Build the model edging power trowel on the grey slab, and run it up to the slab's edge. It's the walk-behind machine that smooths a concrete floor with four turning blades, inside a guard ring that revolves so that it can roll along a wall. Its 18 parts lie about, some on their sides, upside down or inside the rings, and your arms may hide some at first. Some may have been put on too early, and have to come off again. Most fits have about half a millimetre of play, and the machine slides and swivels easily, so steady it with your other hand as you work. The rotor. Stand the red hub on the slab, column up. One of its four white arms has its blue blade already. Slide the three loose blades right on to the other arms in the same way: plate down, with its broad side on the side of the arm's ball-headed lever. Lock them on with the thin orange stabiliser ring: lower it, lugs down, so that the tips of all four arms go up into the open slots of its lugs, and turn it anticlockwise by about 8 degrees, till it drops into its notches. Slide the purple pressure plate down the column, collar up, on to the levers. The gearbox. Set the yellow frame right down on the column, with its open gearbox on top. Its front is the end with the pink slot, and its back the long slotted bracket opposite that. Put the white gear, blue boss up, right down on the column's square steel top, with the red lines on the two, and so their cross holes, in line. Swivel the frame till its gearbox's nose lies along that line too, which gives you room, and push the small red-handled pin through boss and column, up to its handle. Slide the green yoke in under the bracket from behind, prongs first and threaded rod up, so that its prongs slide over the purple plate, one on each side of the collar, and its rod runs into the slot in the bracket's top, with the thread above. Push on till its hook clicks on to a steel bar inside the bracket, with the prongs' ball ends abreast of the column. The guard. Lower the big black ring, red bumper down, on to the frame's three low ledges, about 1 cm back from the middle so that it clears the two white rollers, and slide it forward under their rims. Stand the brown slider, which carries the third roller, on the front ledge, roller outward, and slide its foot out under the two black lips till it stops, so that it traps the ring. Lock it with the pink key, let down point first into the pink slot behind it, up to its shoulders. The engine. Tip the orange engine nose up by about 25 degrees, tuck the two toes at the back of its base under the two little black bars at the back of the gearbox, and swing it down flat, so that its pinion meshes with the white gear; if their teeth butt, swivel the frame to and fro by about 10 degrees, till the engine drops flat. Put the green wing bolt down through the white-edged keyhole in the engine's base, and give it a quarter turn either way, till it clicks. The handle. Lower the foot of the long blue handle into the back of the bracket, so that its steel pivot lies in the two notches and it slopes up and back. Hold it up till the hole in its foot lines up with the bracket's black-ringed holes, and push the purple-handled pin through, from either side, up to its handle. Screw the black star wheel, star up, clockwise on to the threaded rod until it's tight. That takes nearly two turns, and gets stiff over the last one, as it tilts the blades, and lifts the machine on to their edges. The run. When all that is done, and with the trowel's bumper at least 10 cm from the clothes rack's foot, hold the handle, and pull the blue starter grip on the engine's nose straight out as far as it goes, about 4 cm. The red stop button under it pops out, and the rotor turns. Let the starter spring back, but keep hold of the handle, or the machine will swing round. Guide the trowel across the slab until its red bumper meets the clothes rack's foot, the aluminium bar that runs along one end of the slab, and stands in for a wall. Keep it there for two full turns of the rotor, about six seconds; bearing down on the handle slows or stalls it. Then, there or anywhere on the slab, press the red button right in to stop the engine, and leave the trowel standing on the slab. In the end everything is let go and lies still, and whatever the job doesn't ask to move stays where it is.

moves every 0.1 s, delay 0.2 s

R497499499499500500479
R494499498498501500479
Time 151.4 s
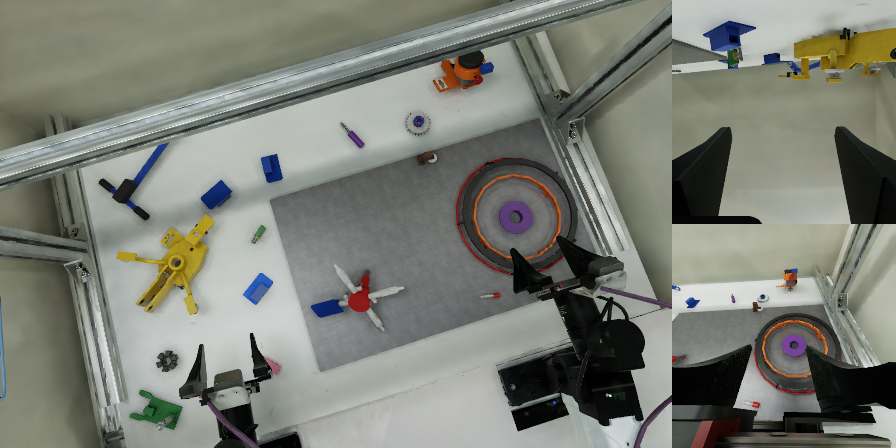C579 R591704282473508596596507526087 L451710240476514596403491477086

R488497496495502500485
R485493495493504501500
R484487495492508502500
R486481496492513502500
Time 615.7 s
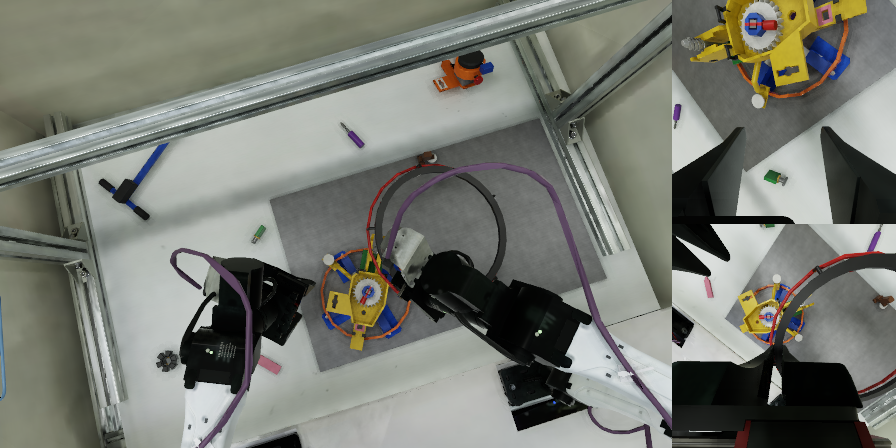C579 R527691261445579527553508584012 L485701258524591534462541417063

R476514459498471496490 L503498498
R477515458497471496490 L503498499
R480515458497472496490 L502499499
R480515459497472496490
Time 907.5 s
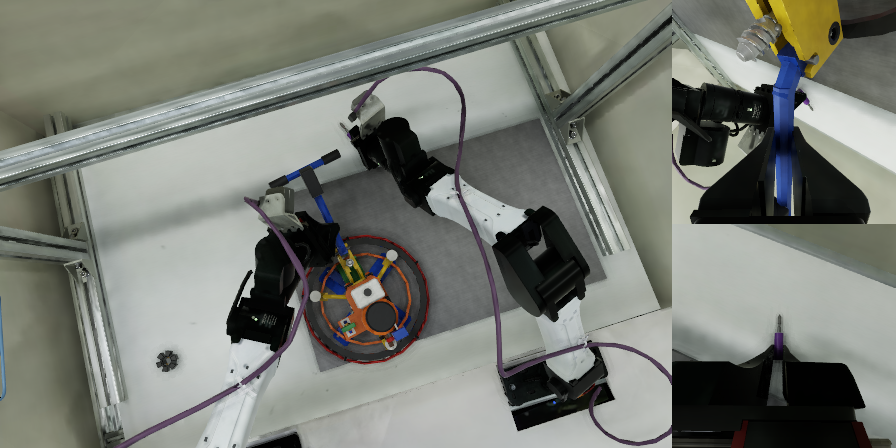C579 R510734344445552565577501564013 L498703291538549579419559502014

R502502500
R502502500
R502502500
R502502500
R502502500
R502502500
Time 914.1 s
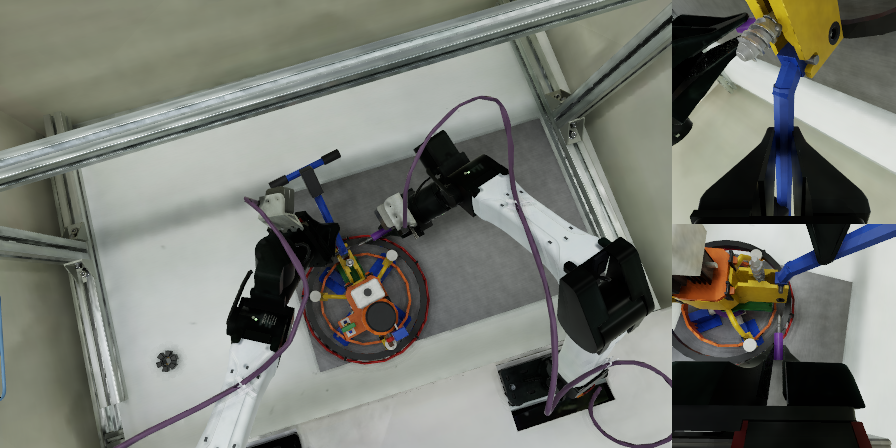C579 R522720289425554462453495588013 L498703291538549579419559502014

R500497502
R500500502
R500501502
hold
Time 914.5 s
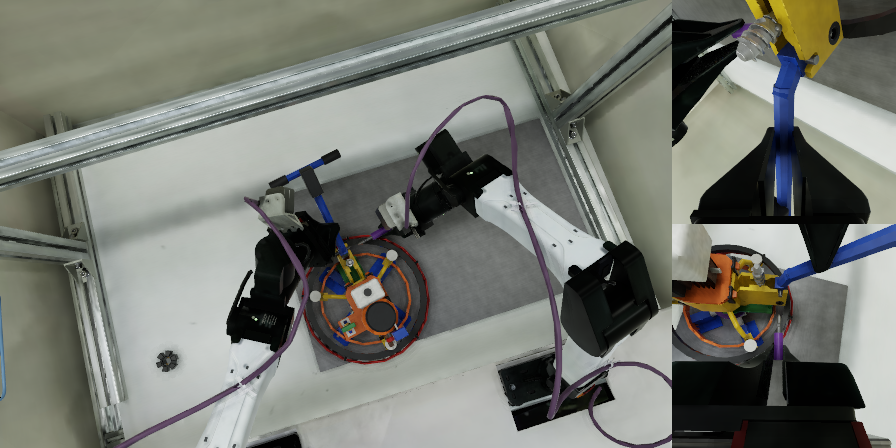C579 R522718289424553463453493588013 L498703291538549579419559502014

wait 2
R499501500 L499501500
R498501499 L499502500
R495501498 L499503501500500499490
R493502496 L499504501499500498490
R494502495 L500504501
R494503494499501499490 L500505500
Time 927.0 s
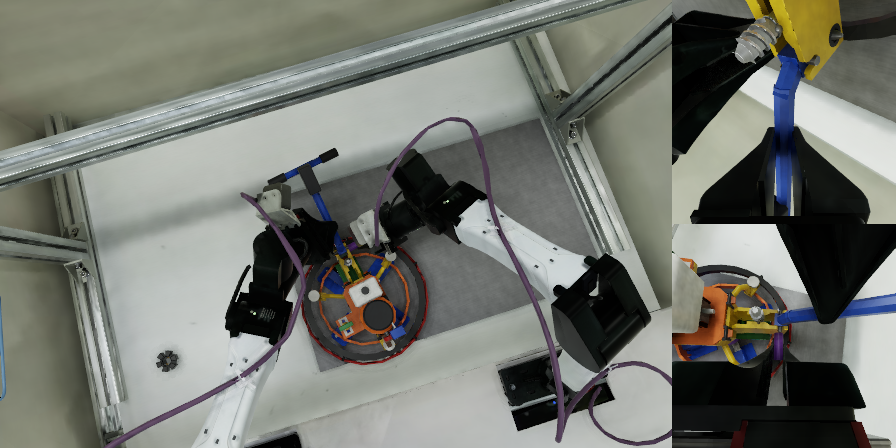C579 R510719283423553465454492589014 L497705292538551577421561498013

L503498499
L503498499
R501500500 L502498499
R501499500 L502498499
R502499501 L501498499
R503499502 L500498499
R503499501500500500517 L499498499
R503499501500500500517 L499497499
R504498502500500500516 L499497499
R507500503 L498498499
R512498506500503496500 L497498499
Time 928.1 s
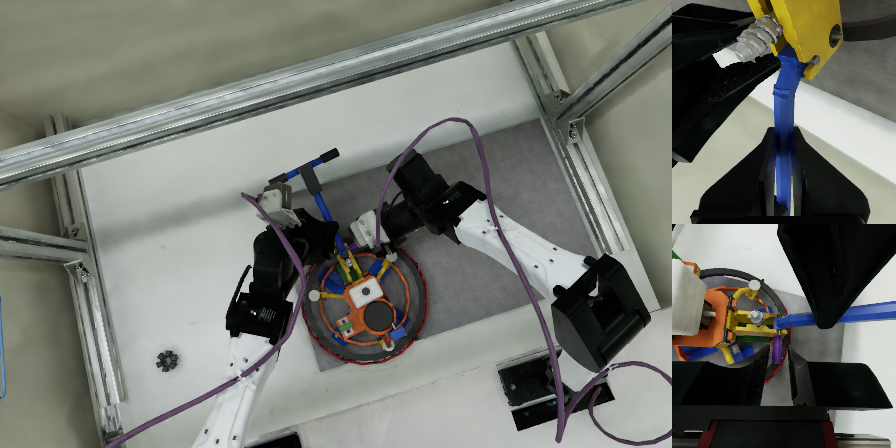C579 R509718283422551464453490588029 L498705292538551577421561499013

R516494508500503496500 L497498499
R521488511499504495500 L497498500
R523483511499504495500 L497498500
R525480513499504495500 L496498500
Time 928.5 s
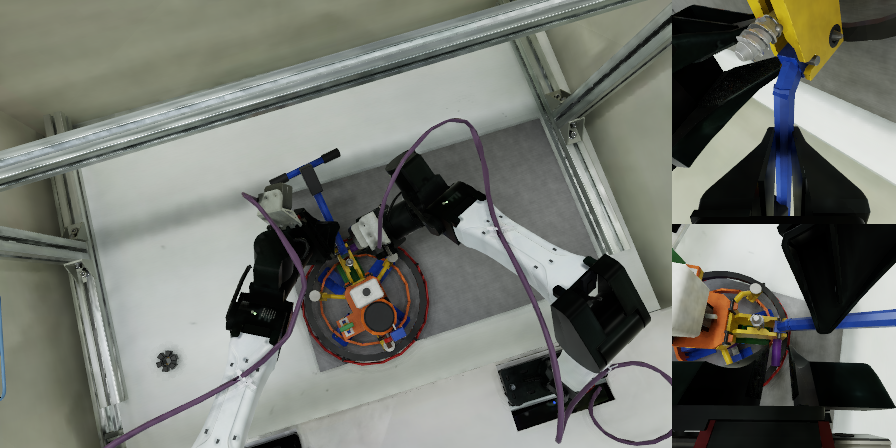C579 R509717282422549462451489587029 L498705292539551577421562499013

R525481512500504495500 L496499500
R523482508500504495500 L496499500
R522483506500504495500 L497499500
R521483506500504496500 L497499500
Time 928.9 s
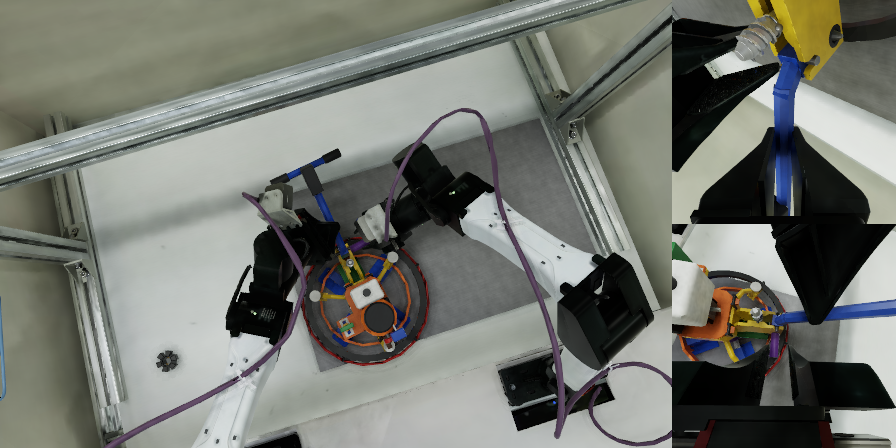C579 R511715284422550462451489587029 L498705292540551577421562500013

R520482508500504496500 L498499500
R520482509500504496500 L498499500
R520483508500504496500
R518486506500504496500
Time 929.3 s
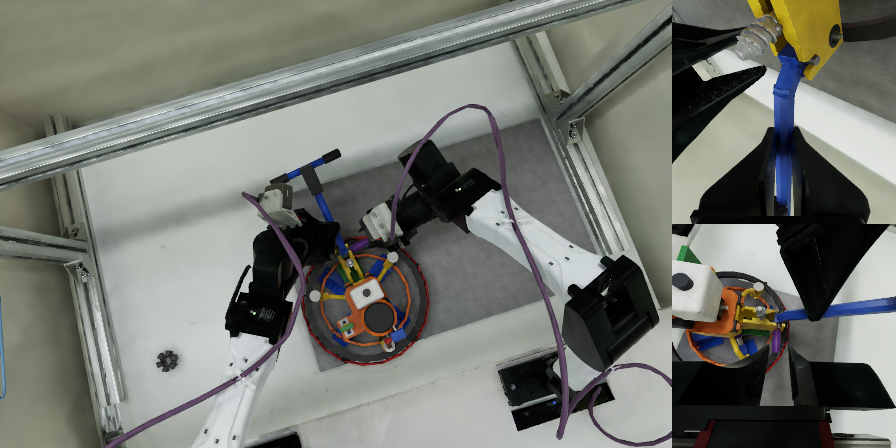C579 R513712285422550462451489587029 L498705292540550577421562500013

R517489505499504495500
R516490505500504495500
R515490505500504495500
R515491505500504496500
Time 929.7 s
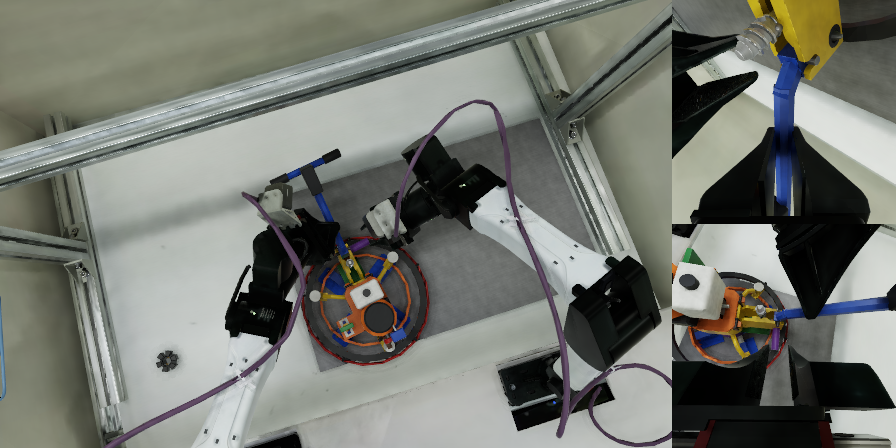C579 R514710285422549462451489586029 L498705292540550577421562500013

R515492506500505496500
R513492505500504496500
R510495504500503496500
R506500501500502496500
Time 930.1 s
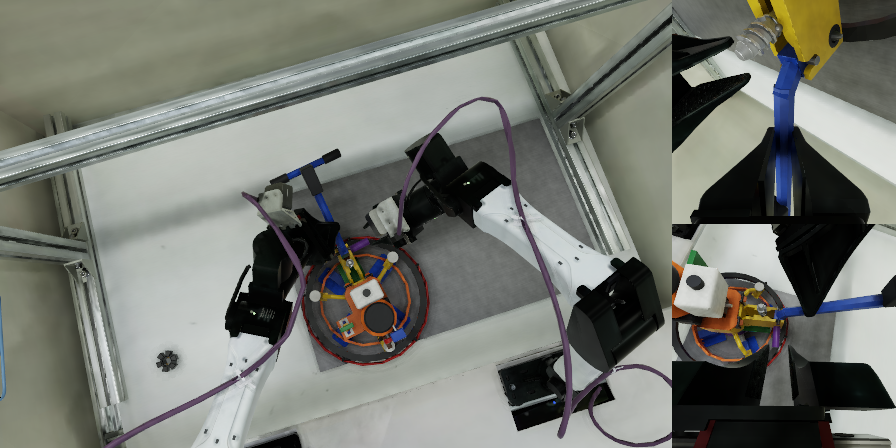C579 R516709286421550463452489587029 L498705292540550577421562500013

R504506500499501496500
R503507500499501497500
R501505500
R500504500
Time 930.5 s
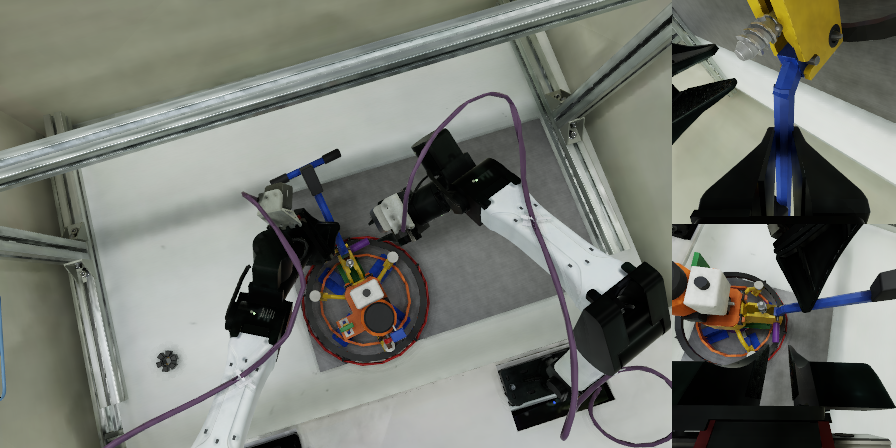C579 R518707287422552465454490588029 L498705292540550577421562500013

R499503500
R499503499
R499503499
R500503499
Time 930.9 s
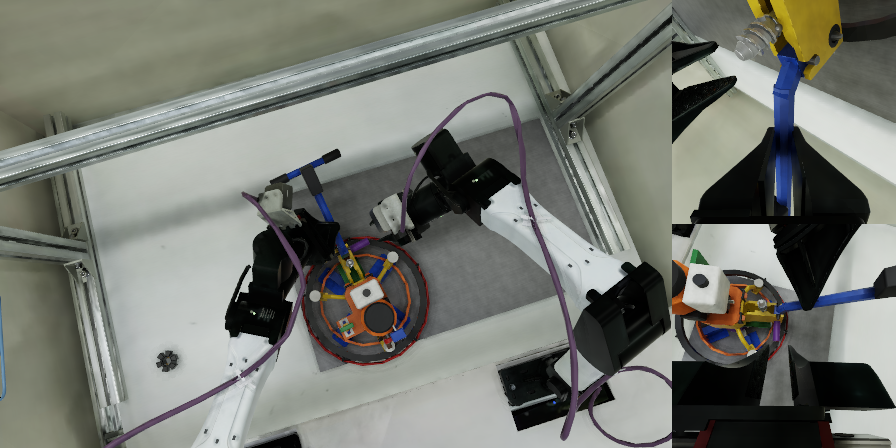C579 R518707287422552465454491588029 L498705292540550577421562500013

R500503499
R500503499
R500503499
R500503499
R500503499
R500503499
R500503499
R500502499
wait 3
L497500499500498500490
L493500497500495500490
L486501493500489500490
L480501491500484500490
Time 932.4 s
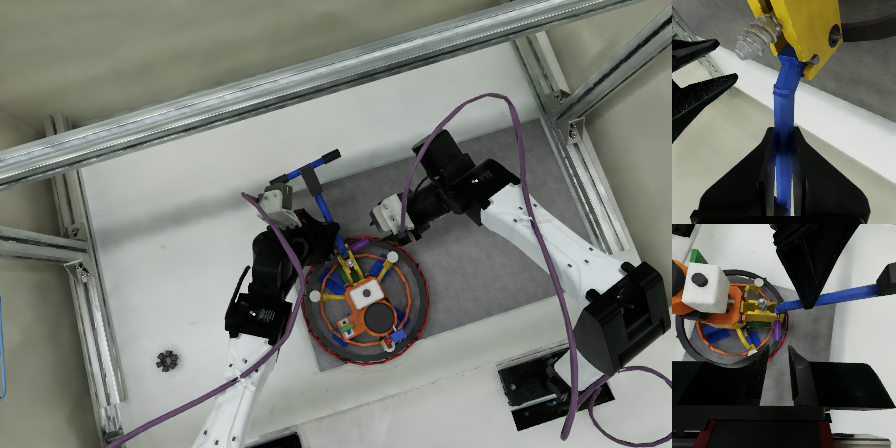C579 R518708287422553465454491588029 L498705291540550577421562500014

L476502488500480499490
L474502487500477499490
R500499499 L474502487500475499490
R500498499 L473502486500473500490
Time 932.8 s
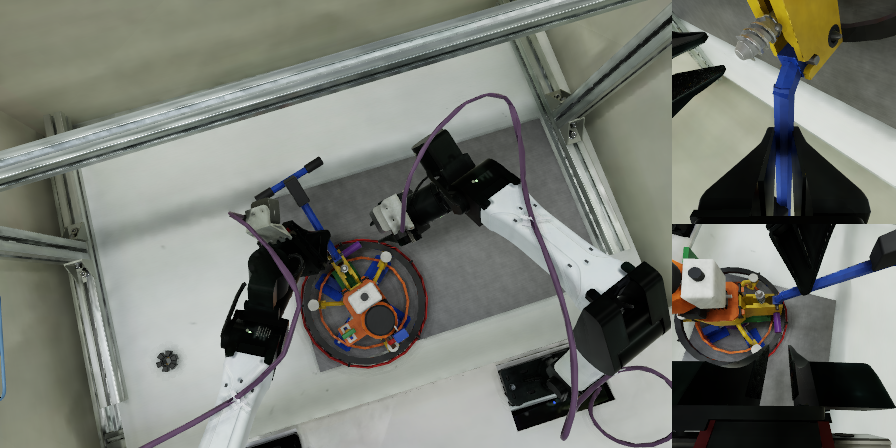C579 R518708287422553465454491588030 L493705287529550581422562490014

R502487494500502500540 L474501486500473500490
R504476488500505500540 L475502484500472500490
R507463482501508501539 L477502485500474500490
R509448480503510502512 L480502486500476500490
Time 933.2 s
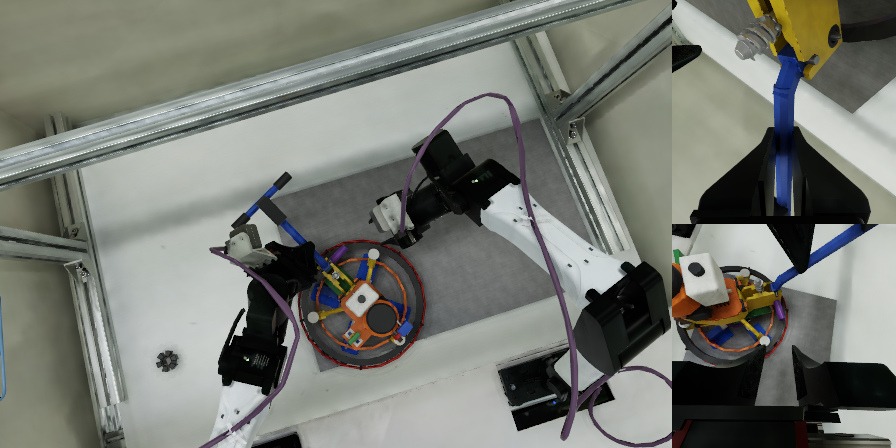C579 R518708286423553465455493589054 L485704281510550586426562473014

R509440480506511504508 L482502488500478500490
R505455487505509503500 L486502493500483500490
R509466484503511502500 L486502492500483500490
R511472482501513502500 L485502491500482500490
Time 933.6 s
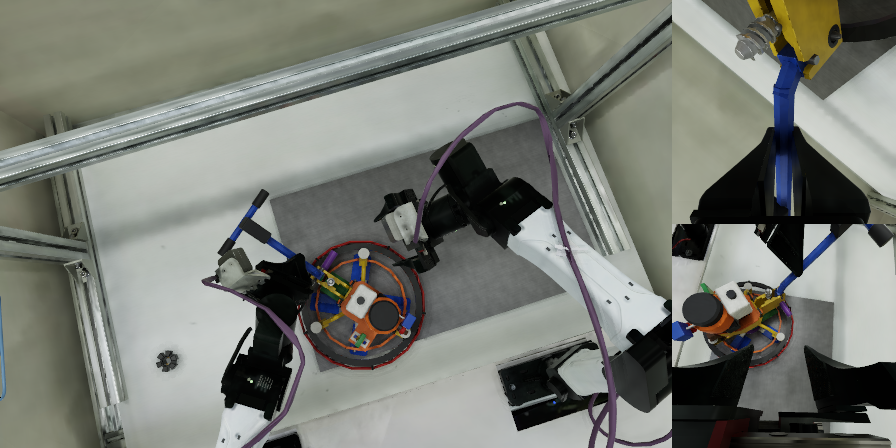C579 R522696280419551471462492592080 L481705276495551586432562460014

R515472478500516502500 L484501488501480500490
R517466474501518507500 L483501484501477500490
R518467473501521510500 L482501481501475500490
R514477480501518509500 L484501485501478501490
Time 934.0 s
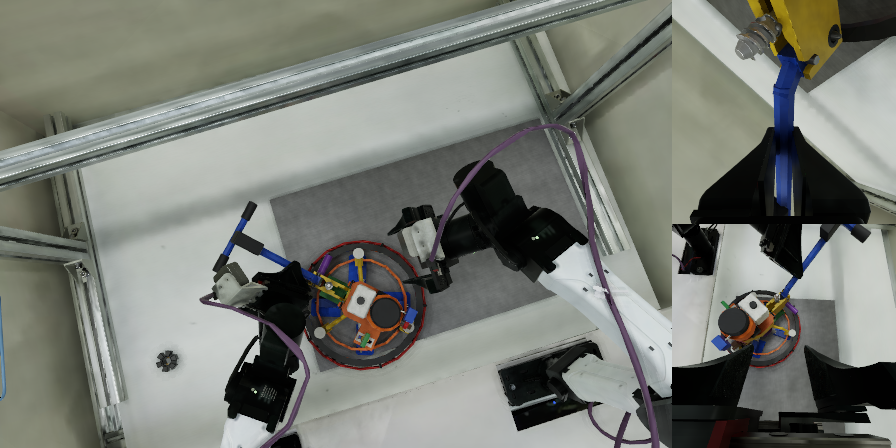C579 R526690272416549479473495596080 L479705272485552584438562451014

R512489482499519511500 L484501484501478501490
R511498484498520514500 L484501482501477501490
R508503490498516511500 L486501486501480501490
R504501493500515513500 L487500489501482502490
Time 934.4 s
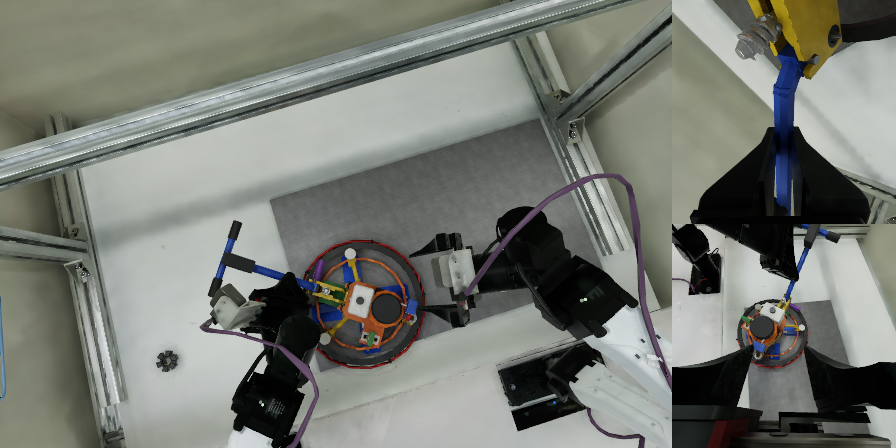C579 R532686262410542491488496599080 L476705267471552581447562442014

R497495501503513514500 L488500492501485502490
R498503500502512512500 L489499494500488502490
R494501502502510510500 L491499496500490503490
R488493508504509510500 L492499498500492503490
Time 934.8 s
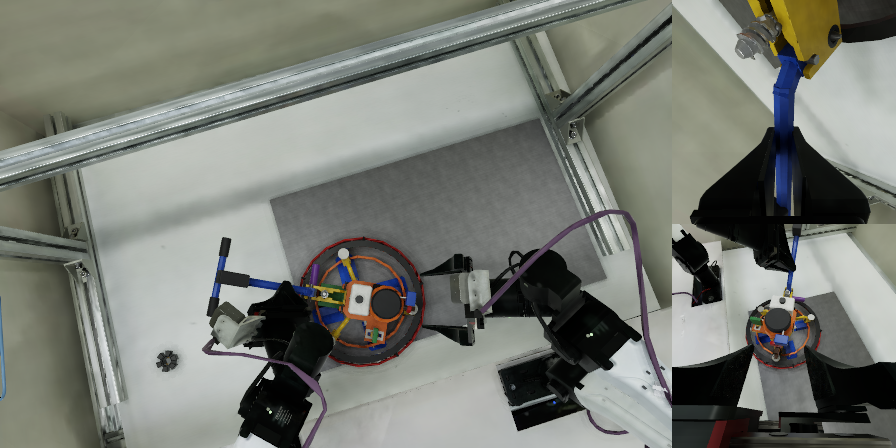C579 R536693255406535499500502600080 L475705263462551577455563436013

R485493510505507509500 L493499500500494504490
R487495510505507507500 L494499501500495504490
R490493511505506506500 L494499501500495504490
R490492511506505505500 L494499501500496504490
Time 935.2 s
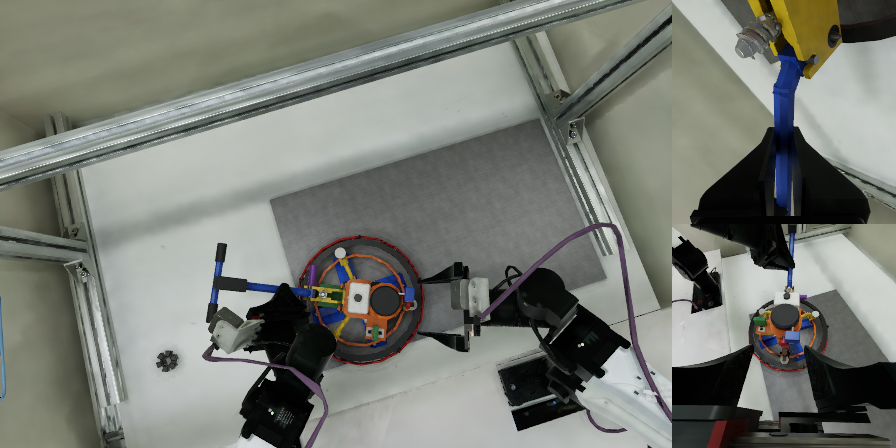C579 R534696253405530503504504600080 L474705262460552576458563435013

R490492511506505505500 L495499502500497503490
R489494510505504504500 L495499502500497503490
R488496510505504503500 L495499502500498503490
R489495510505504503500 L496499501501498502490
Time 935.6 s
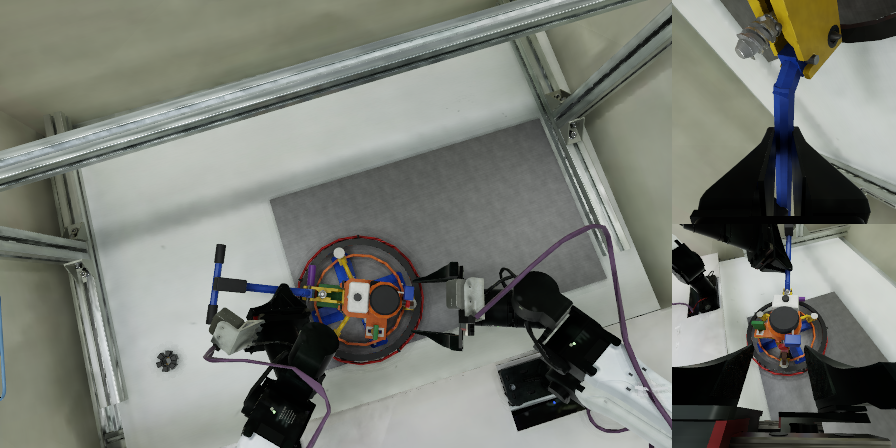C579 R532697254404529504505504600080 L474705262458552575459562434013

R492493510505504503500 L496499501
R494490509505504504500 L497499500
R496489509505504504500 L497499500
R496490509505504504500 L497499500
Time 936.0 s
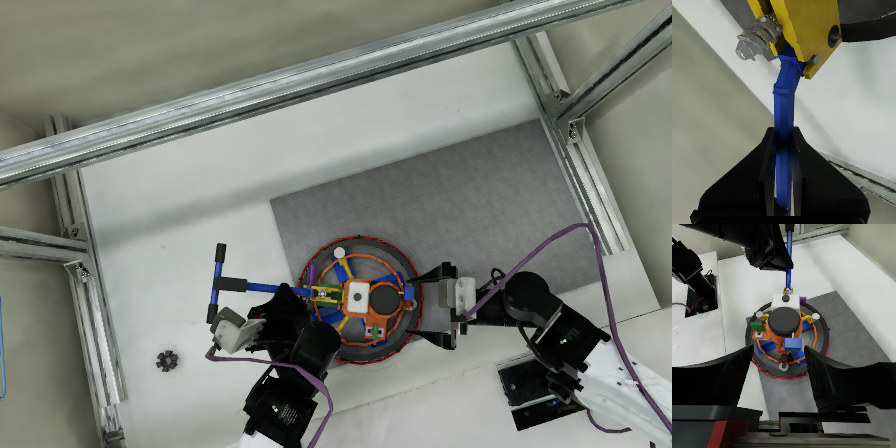C579 R530699254404529504505504600080 L474705262458551574458562433014

R497491508505504503500 L497499500
R497492507504503503500 L498500500
R498494505503502502500
R499496503
